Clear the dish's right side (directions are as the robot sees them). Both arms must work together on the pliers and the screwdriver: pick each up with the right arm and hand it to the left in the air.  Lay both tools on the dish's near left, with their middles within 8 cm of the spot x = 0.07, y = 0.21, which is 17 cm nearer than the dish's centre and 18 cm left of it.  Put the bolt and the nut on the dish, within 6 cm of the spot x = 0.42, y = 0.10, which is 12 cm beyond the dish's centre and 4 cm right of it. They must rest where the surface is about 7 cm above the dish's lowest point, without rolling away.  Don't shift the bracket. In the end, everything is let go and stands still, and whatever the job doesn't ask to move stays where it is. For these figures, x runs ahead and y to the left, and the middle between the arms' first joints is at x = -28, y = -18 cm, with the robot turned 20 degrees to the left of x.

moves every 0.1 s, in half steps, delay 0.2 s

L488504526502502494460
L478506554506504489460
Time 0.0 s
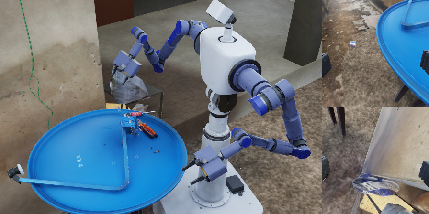C535 R435782729447582478426467558082e496791793 L529788536414540468465500594083e666793589

L462510586510506485460
L450514612511506481471
L444512620512508479484
L444510620513508477493
L444510620514508480500
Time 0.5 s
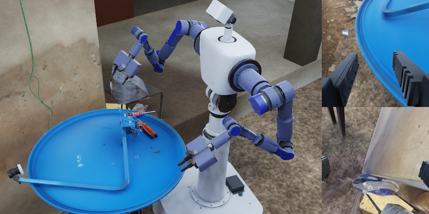C535 R435782729447582478426467558082e496791793 L521792556420554475469498595029e649800596

L444510620514508480500
L444514620514508475500
L443514619514508475500
L443520607513506481500e411492522
L444528594510506485500e429496497
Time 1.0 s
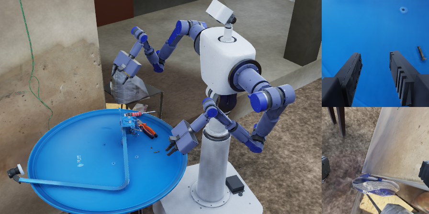C535 R435782729447582478426467558082e496791793 L507797588434574488476494597025e619802610

L457532552503504493500
L469528520
L485516505e496508477
L495502502e492508480
hold
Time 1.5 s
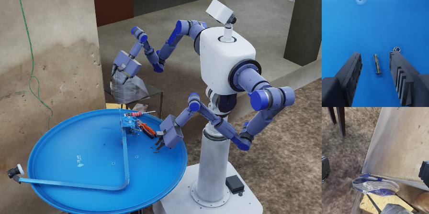C535 R435782729447582478426467558082e496791793 L496805603440580495478490597025e606801612

hold
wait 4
L499514504501498498500
L497528507
L495528509502498501500
L495526507502496501500e505510474
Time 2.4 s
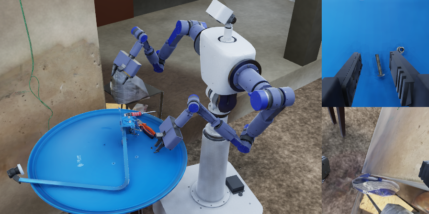C535 R435782729447582478426467558082e496791793 L495807604441580494477491597025e606802609

L499514504e499508474
hold
hold
hold
hold
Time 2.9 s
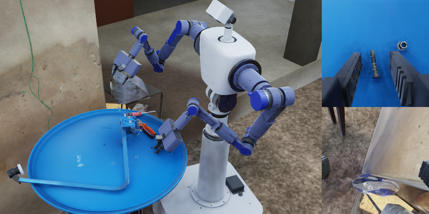C535 R435782729447582478426467558082e496791793 L494811605441580494475489596025e608804606

L500502500
L500504500
L500504500
L500504500e496504483
L500504500e495506479
L498504499
L498504499
L500504500
L500504500
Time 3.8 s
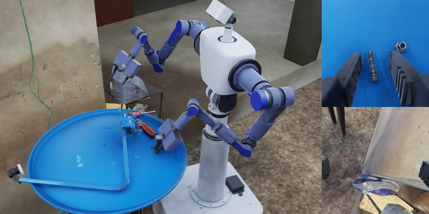C535 R435782729447582478426467558082e496791793 L494812605441580494475489596025e608804604

L499506502
L499506502
L500504500e496504488
L498504499e495504485
L500500500
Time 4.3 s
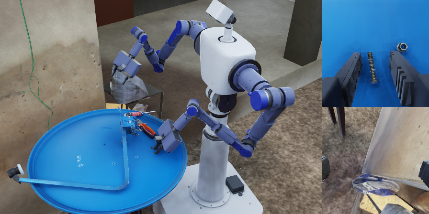C535 R435782729447582478426467558082e496791793 L494812605440580494475489596025e608804603

L500500500
hold
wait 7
L500498500500500500475
L500498500500500500475
L500500500500500500488
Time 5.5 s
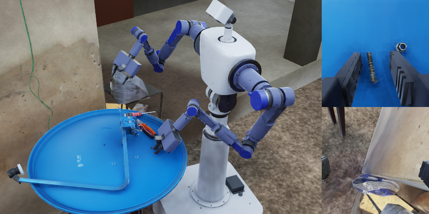C535 R435782729447582478426467558082e496791793 L493813605440580494475489596019e608805602

hold
hold
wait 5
L507474492500500500506
L514450486
L500428453499512502500
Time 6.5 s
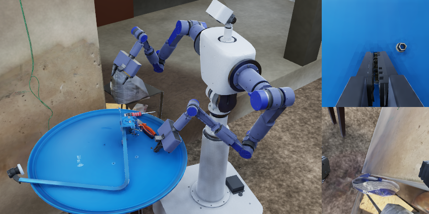C535 R435782729447582478426467558082e496791793 L494812605441580494476489596004e606805601

L487416420497524503500
L465422406496530505500
L448434404496534505500
L422448417496536505500
L399456434495536507500
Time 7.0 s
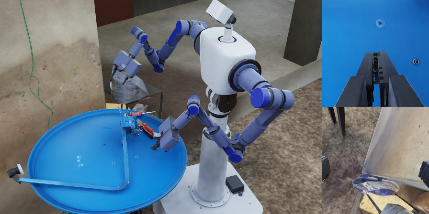C535 R435782729447582478426467558082e496791793 L491795589439579504495491599004e590803592

L385468453495536507500
L378476467496536505500
L374482477496534505500
L373484480496532505506
L373490491496534505500
